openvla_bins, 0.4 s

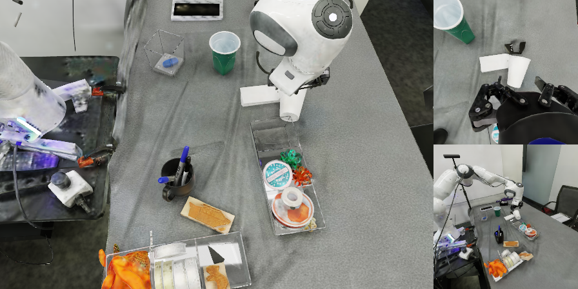R 216 -164 784, 9 11 99, 100 0 -9, 88. Camera 752, 1 -46 -89

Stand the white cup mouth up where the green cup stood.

135 124 135 130 129 145 254
